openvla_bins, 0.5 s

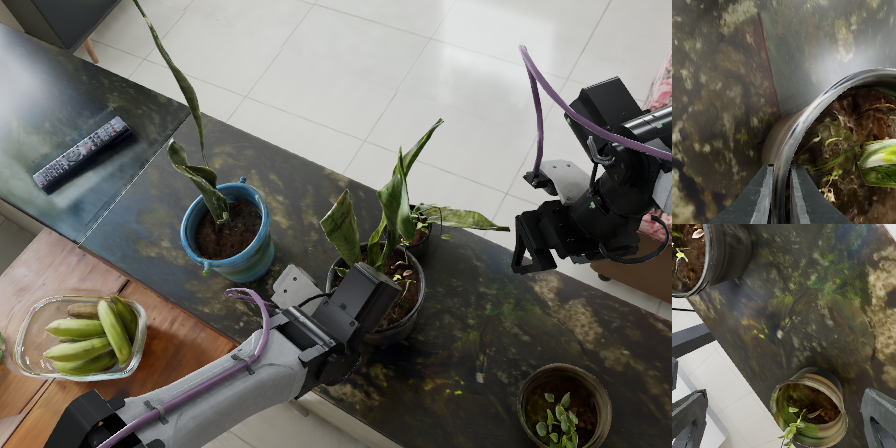R 254 42 783, -25 50 83, 93 -11 36, 80. L 3 128 912, 4 -7 100, 61 -79 -8, 8. Camera 947, -17 -49 -85

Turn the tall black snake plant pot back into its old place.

127 131 127 136 155 136 110 127 126 126 130 128 127 80
